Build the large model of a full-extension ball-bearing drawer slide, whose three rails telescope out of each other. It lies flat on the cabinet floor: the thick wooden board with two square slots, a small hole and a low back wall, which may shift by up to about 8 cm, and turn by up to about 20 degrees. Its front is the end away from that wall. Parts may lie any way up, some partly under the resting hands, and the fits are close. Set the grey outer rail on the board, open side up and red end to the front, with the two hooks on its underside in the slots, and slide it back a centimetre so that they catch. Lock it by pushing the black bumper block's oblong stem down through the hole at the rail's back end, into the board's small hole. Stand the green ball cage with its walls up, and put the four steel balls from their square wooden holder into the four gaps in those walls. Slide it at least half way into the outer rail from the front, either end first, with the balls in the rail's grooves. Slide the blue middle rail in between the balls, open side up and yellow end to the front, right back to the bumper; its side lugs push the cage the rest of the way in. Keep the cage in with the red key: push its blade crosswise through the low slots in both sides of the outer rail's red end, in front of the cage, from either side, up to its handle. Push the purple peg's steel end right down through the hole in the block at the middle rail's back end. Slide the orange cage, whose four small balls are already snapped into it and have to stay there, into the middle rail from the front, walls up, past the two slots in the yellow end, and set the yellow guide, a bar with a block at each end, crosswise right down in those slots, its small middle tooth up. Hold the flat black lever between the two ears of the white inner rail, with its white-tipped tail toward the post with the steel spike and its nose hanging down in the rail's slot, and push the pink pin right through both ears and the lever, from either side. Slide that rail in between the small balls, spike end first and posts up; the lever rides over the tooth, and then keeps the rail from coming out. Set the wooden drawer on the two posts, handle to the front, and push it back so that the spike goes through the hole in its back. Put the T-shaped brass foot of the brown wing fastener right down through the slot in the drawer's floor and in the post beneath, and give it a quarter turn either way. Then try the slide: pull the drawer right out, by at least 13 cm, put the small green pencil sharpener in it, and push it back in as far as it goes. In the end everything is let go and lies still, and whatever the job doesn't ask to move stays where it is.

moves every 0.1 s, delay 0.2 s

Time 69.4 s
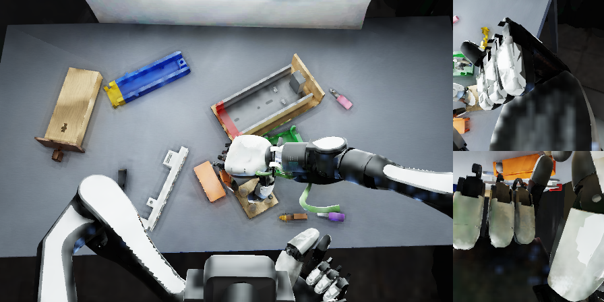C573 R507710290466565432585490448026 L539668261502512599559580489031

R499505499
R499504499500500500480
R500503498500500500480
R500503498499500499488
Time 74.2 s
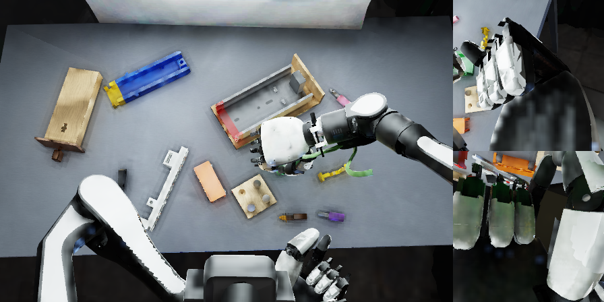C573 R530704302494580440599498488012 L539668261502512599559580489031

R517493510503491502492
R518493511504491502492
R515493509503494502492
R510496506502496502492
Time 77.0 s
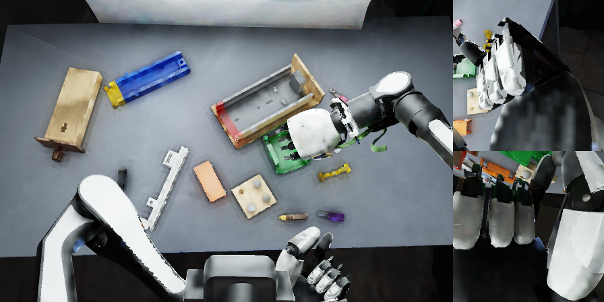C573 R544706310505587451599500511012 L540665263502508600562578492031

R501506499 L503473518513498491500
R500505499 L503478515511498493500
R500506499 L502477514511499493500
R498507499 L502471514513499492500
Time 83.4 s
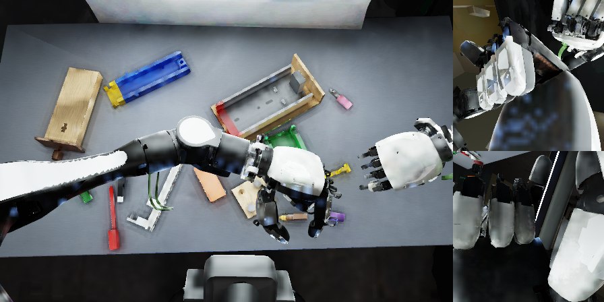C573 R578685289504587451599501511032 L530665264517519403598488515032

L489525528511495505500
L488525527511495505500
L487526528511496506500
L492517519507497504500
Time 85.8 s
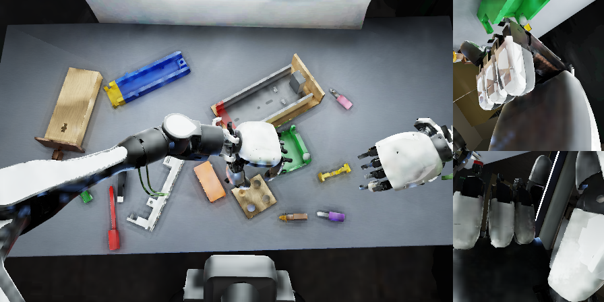C573 R578685289504587451599501511032 L515707296521564426596500527032

hold
hold
L500504498501500501500
L499507496
L499506497
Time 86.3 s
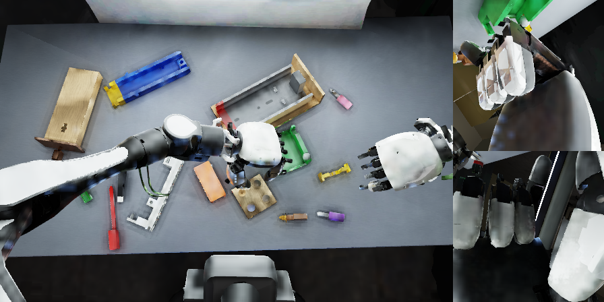C573 R578685289504587451599501511032 L515708296521564426596500527032

L500506497
L501507498
L501505499
L501505499
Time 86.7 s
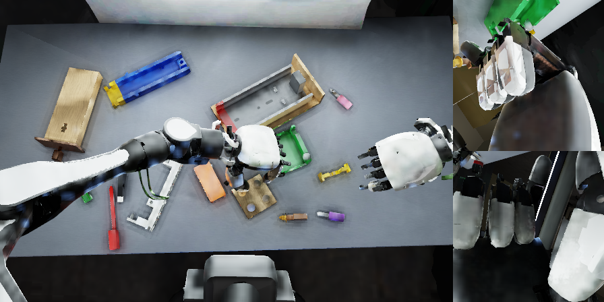C573 R578685289504587451599501511032 L515710295520565426596500527032

L501506500
L500505500
L500503500499500500466
L500502500500501500466
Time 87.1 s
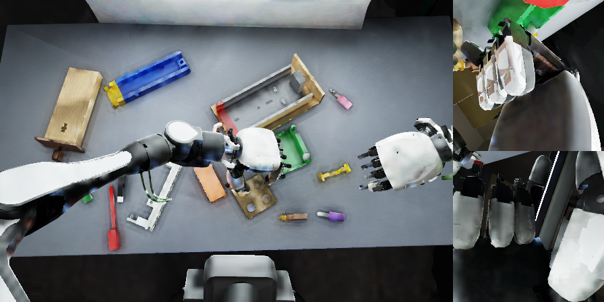C573 R578685289504587451599501511032 L515712294521564426596500527032

L501502499500500500481
L500501500500500501491
L499501500500500501491
L500501500500500500491
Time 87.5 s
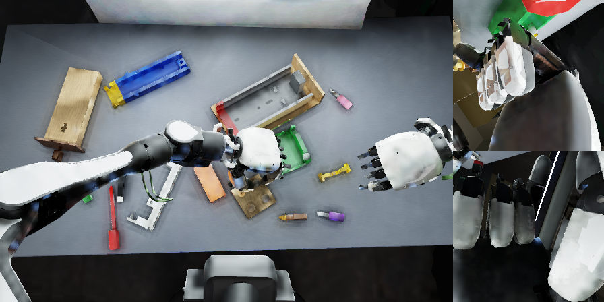C573 R578685289504587451599501511032 L516712294521564426596500527014

hold
hold
hold
hold
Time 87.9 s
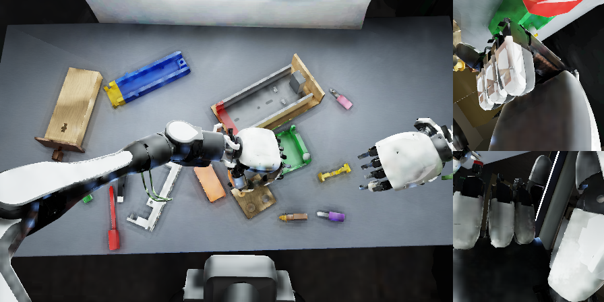C573 R578685289504587451599501511032 L516712294521564426596500527014

L500491500
L501482500
L509479507505504500491
L517478514508507500491
L521485516508507501491
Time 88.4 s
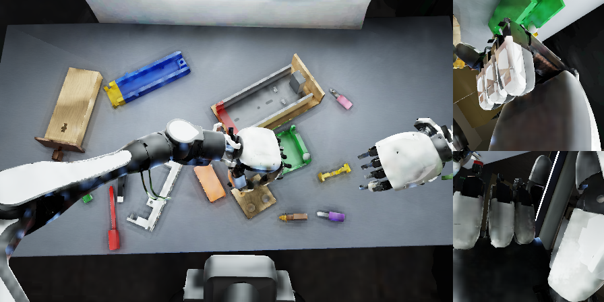C573 R578685289504587451599501511032 L516710294519564426596501526014

L522492512507507501491
L519495510506505500491
L515496507505504500491
L511496505503503500491
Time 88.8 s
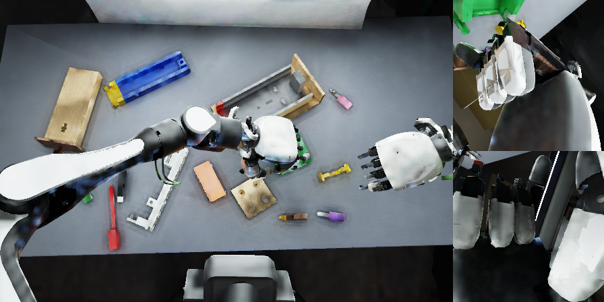C573 R578685289504587451599501511032 L523705300513572431598500518014

L508499504502503500491
L506502504
L505504503502501500491
L505504503502501500491
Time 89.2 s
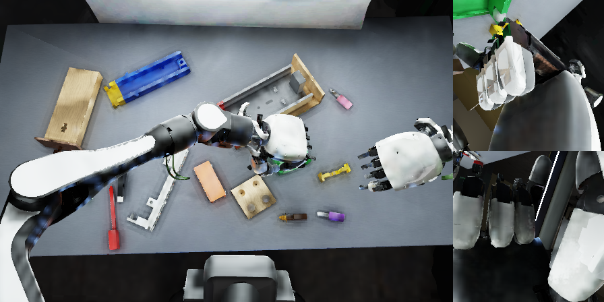C573 R578685289504587451599501511032 L526705301509574434599500515014

L506504503501501500491
L505503503501501500491
L503501502
hold
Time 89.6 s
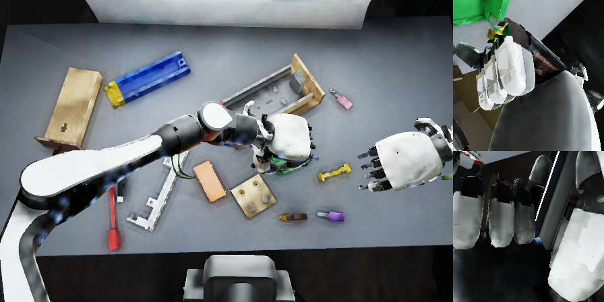C573 R578685289504587451599501511032 L528707303508576436599500513014

hold
L500498501
L500498500
hold
L500501500
L500503500
L500505499
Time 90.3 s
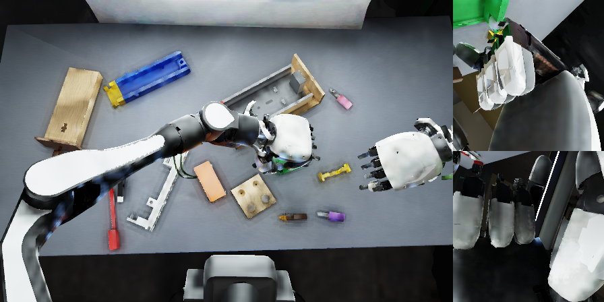C573 R578685289504587451599501511032 L529707303508576436599500513014

L500507499
L501507498
L501508498
L501505498499500500530
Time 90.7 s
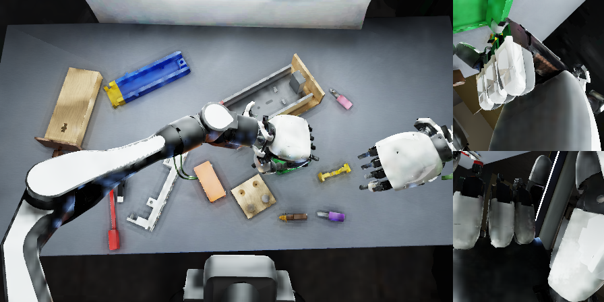C573 R578685289504587451599501511032 L528709303508577437599500512014

L502502497499500500530
L502500497499500500521
L502500497499500500513
L501500497499500500509
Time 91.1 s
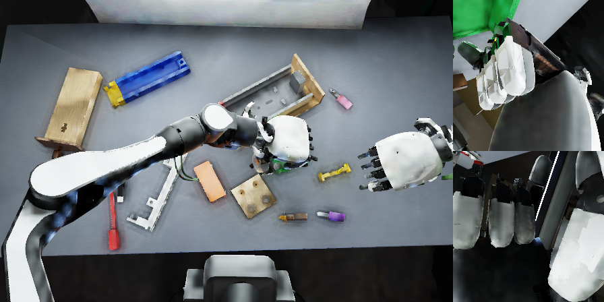C573 R578685289504587451599501511032 L528711304508577437599500513026

L501500497499500500507
L501501498499500500506
L500501499499500500505
L501500498
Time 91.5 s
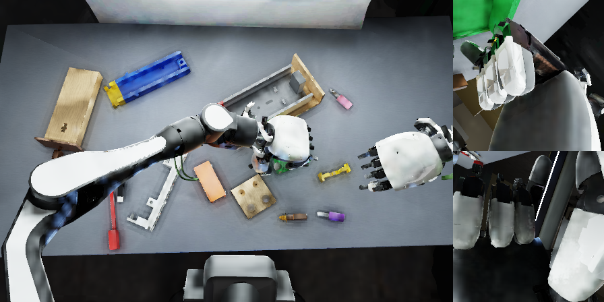C573 R578685289504587451599501511032 L528711304508577437599501513032

L501494498
L501488498
L494478493500502500500
L488470487
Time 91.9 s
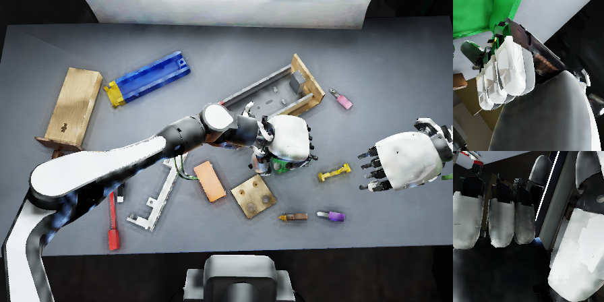C573 R578685289504587451599501511032 L528710304508576436599501514032

L480477481502503499500
L473488479503504499500
L472496482
L474499481501501501496
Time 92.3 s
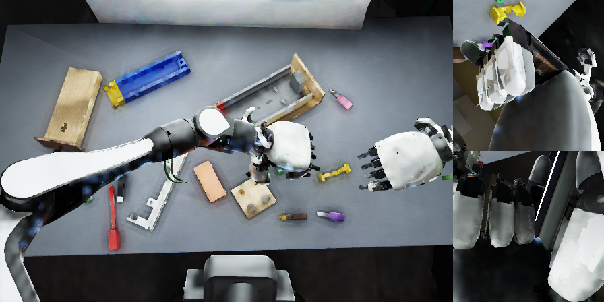C573 R578685289504587451599501511032 L525701295505575434600500508032

L477499482502501500500
L480500483501501500500
L483500488501500501500
L489505494
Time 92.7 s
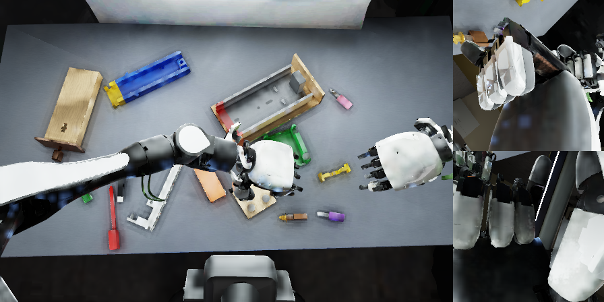C573 R578685289504587451599501511032 L517701286502576435600500504032

L493509498
L495510500500499500500
L496507500
L497506501
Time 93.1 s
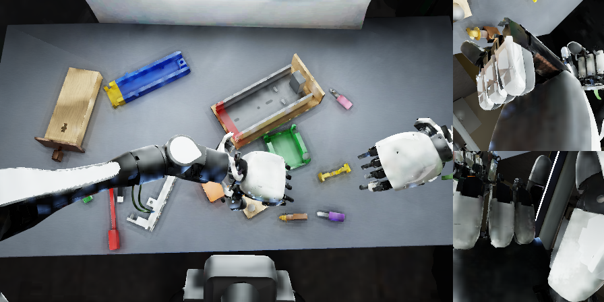C573 R578685289504587451599501511032 L513704282501576435600501503032

L496507502
L496507501501500500500
L497507502
L498504503
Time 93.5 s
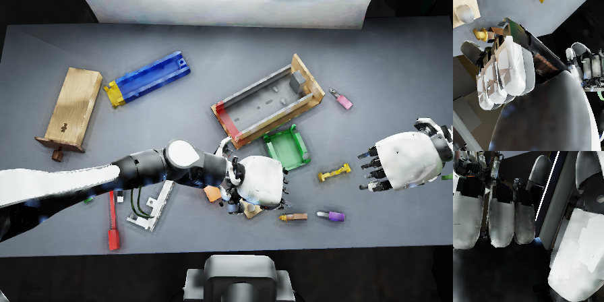C573 R578685289504587451599501511032 L512706280501576435600500503032

L499501504
L499500504
L499500505
L499500504
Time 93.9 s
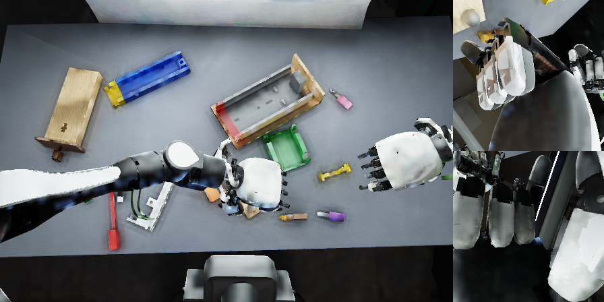C573 R578685289504587451599501511032 L512708280501576435600500502032

L499500504
L499500504
L499500503
L499500502
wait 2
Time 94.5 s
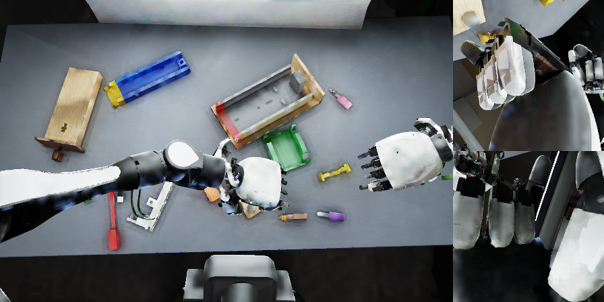C573 R578685289504587451599501511032 L512708281501576435600500503032

L499503501
L498506502501499500500
L498505502
L499506499
L500507500
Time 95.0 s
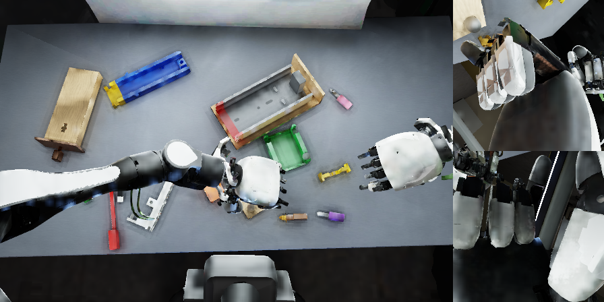C573 R578685289504587451599501511032 L511709281502577436600500503032

L500506499
L500506499
L500506499
L500505499
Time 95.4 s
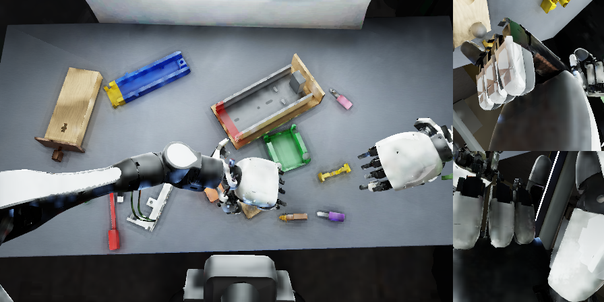C573 R578685289504587451599501511032 L511711281502577436600500503032

L500503499499501500469
L501503499500501500469
L500502499500500500483
L500501499500500500492
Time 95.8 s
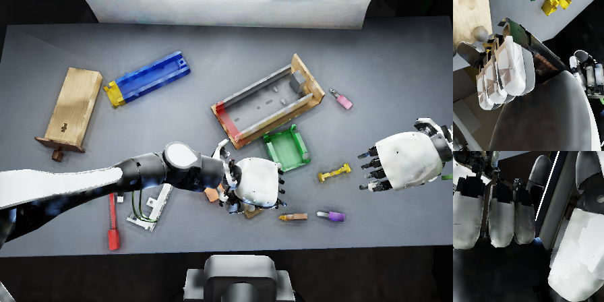C573 R578685289504587451599501511032 L511712282503576435600500504016

L499501499500501501492
L500501499500500501492
hold
hold
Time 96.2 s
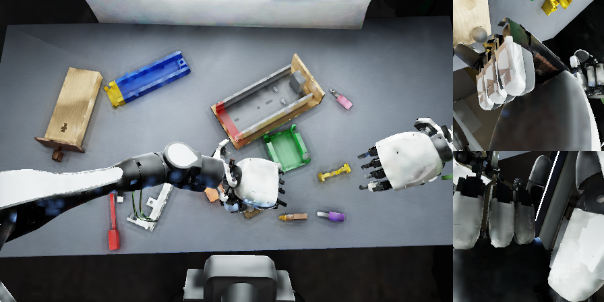C573 R578685289504587451599501511032 L511712282502576436600500503012

hold
hold
L500489501
L501476501
L512468514508499497493
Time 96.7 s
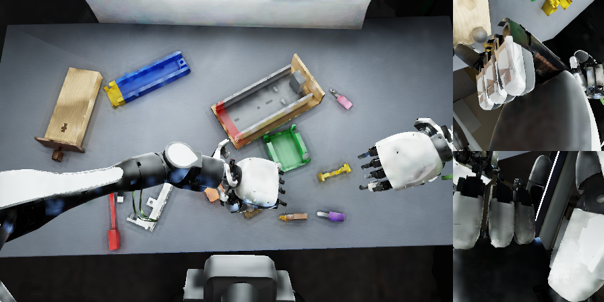C573 R578685289504587451599501511032 L511712282502576435600501504012

L523466527515497495500
L526475531516496496500
L525483529515496497500
L521490521511497497500
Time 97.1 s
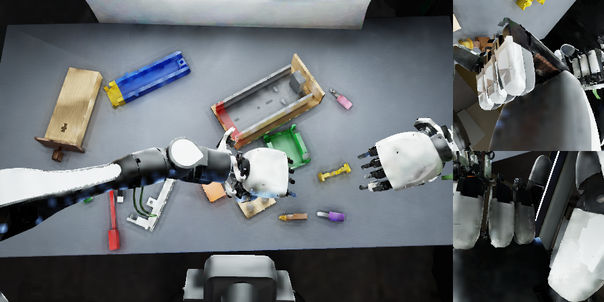C573 R578685289504587451599501511032 L517702288506584445600498507000

L521492521512497498500
L523493525513495498500
L519493520511496498500
L519495520511495499500
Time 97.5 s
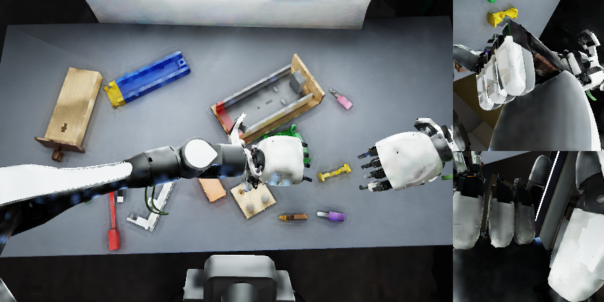C573 R578685289504587451599501511032 L524699298510592463599494510000

L520496526515495500500
L515497518510496500500
L515497516509496501500
L516496522514495502500
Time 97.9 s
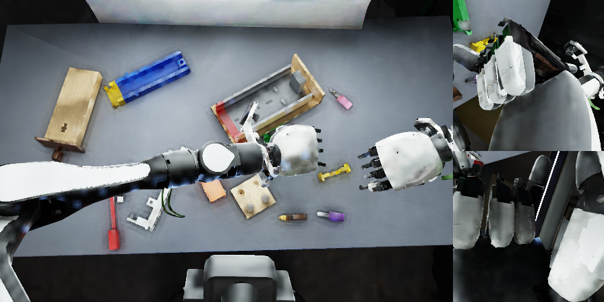C573 R578685289504587451599501511032 L530698307511598481598492516000

L516496526517493504500
L516496522516492505500
L514499517513492505500
L513500516514493506500
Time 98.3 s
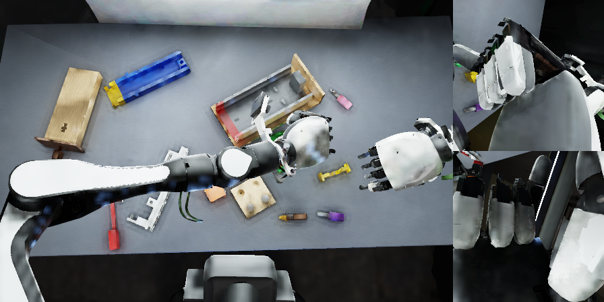C573 R578685289504587451599501511032 L535697317506600505597493521000

L509506513514493508500
L507511511513492509500
L507508504507496505500
L507509500502499501500
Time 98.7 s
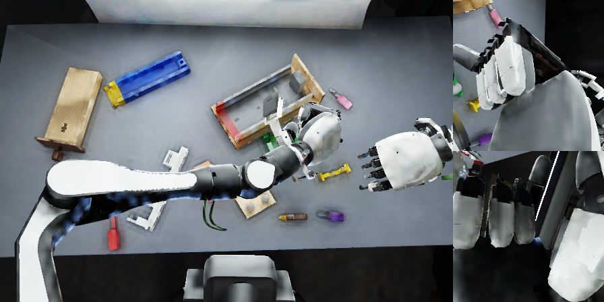C573 R578685289504587451599501511032 L537698324494596526595498531000

L504510501501500500500
L501509503501499501500
L499509502
L500507502501499500500
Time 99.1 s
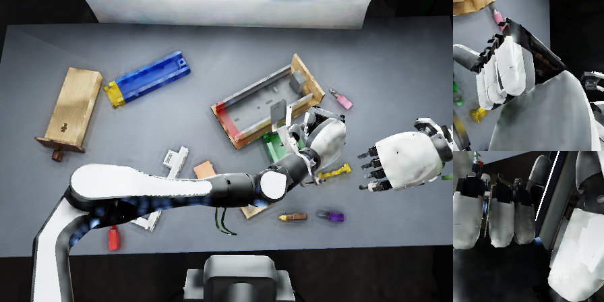C573 R578685289504587451599501511033 L539702325490595530594499533000

L501506501
L501506501501500501500
L500506502
L501504502
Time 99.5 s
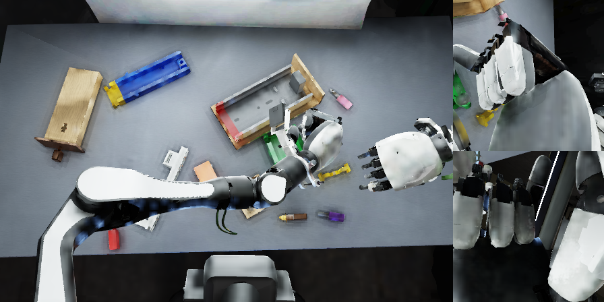C573 R578685289504587451599501511033 L539706325489594531594500534000

L501501502
L501499502
L500498502
L500498502
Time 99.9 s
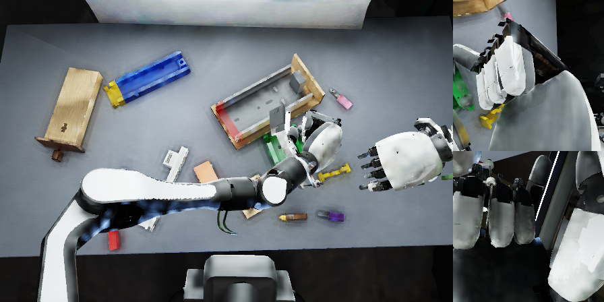C573 R578685289504587451599501511033 L539707325488594532594501534000

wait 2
L500496500
L500492500
L497486495496496496514
L495481489491493493507
L493484485489491491505
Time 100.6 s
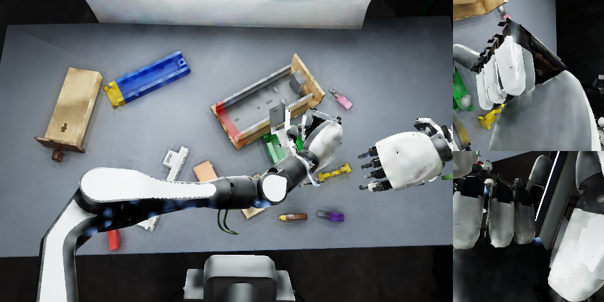C573 R578685289504587451599501511033 L538706325488594531594500535000

L491490484488490490505
L489495484488489490507
L489498483487489490507
L489497484487489490509
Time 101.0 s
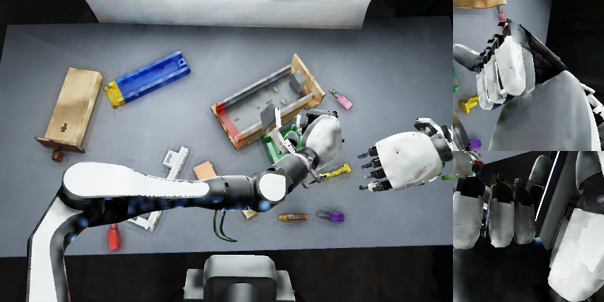C573 R578685289504587451599501511033 L537701319498599515588494547001

L489496484488490490508
L489496484488490491511
L489498484488490491510
L489498484488489490512
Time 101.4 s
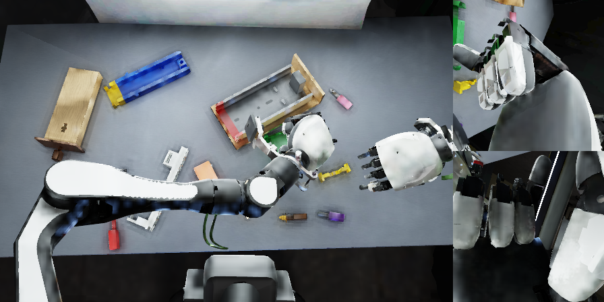C573 R578685289504587451599501511033 L533701312512599496579493561005

L489498483488489490510
L488499483487490491512
L488499484487490491510
L488499484487489491512
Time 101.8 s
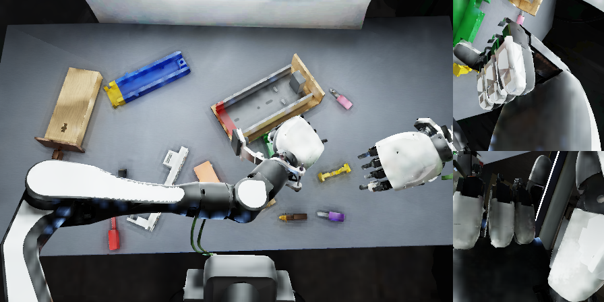C573 R578685289504587451599501511033 L530700305529594481568494573013

L488499484488489491510
L488500483488490490512
L488501483488490491510
L486503484488490491511
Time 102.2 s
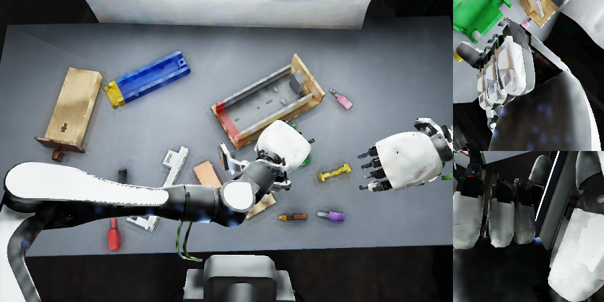C573 R578685289504587451599501511033 L528699298546583470555499583021

L487503484487490491509
L487506483488490492508
L488506485489491492507
L491505489493495495506
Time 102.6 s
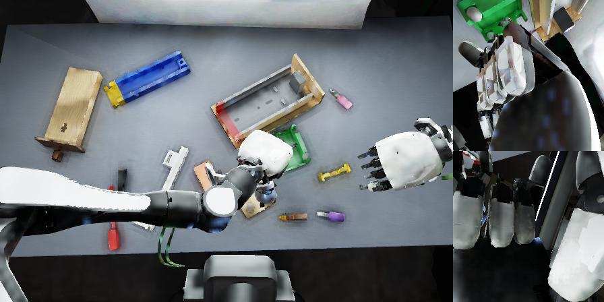C573 R578685289504587451599501511033 L524701292563569464542508590027

L493506495497497498505
L496508496498498498505
L498508496498499498505
L498509496497499499500
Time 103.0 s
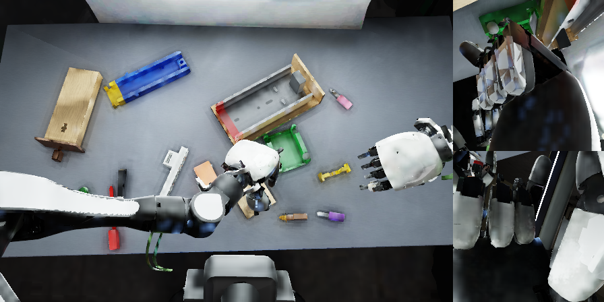C573 R578685289504587451599501511033 L521703288571561464535514592029

L499508497
L498507498499498499500
L498507497498498499500
L499506497
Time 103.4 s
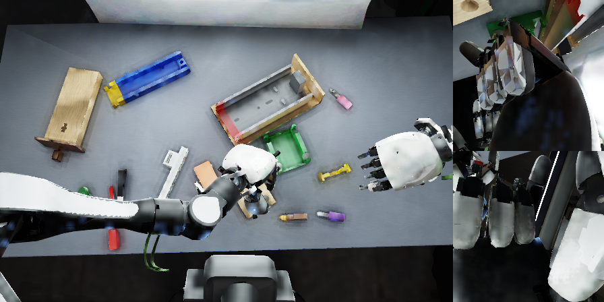C573 R578685289504587451599501511033 L521706287573558463534517593030

L500503499
hold
hold
hold
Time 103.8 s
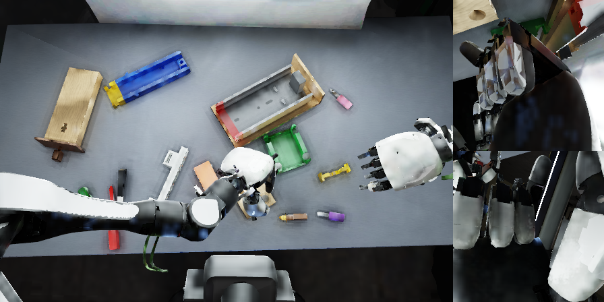C573 R578685289504587451599501511033 L520708286573557463533518593030

L501504499500501499500
L502507499
L501506499
L501505499
L501506499
L500506499
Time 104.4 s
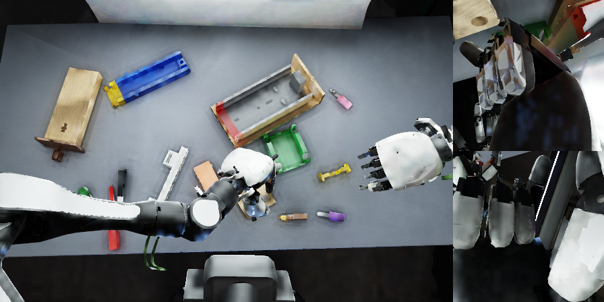C573 R578685289504587451599501511033 L520709286574556463534517593030

L500506499
L500506500
L500506499
L499504499499500500468
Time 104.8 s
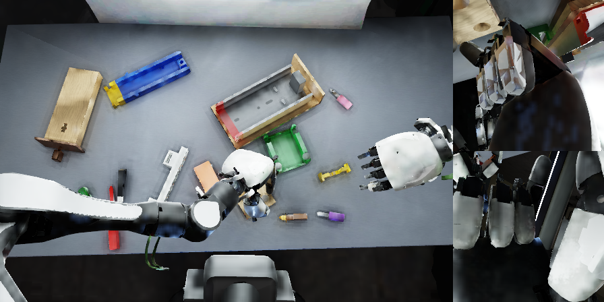C573 R578685289504587451599501511033 L521711286574556463534517593030

L499503499499500500468
L498502499499500501482
L497503500
L495504500
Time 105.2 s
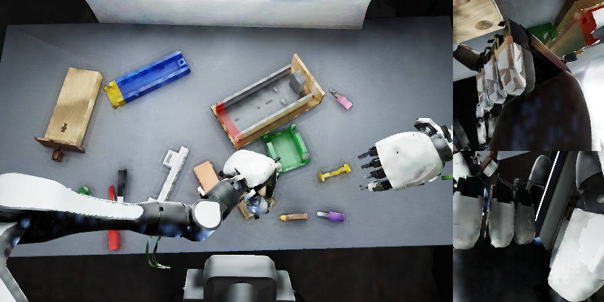C573 R578685289504587451599501511033 L522711285575554461535517592003

L496504500
L496503500
L496503500
L497503500
L497503500
L497502500
L497502500
L497502500
L497502500
L498502500
L498502500
L498502500
L498502500
L498502500
L498502500
L499499500500500500533
L500496500500500500533
L498495500505495499526
